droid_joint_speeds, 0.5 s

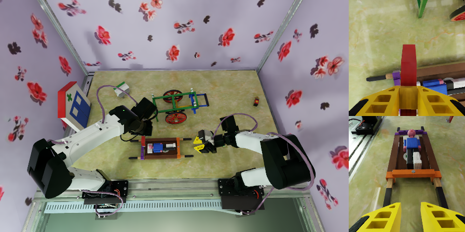R joints 14 83 24 -10 -63 -66, 184 -113 67, -2 90 -43, 100 3 0, 22. L joints -43 81 61 -54 -9 -33, 240 129 130, 31 -6 -95, -13 -99 2, 17. Camera -106 -5 847, 50 -1 -86, -1 -100 0

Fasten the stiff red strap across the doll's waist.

[0.00, 0.00, 0.00, 0.00, 0.00, 0.00, 0.76, -0.32, 0.51, 0.29, 0.05, 0.05, -0.38, 1.00]
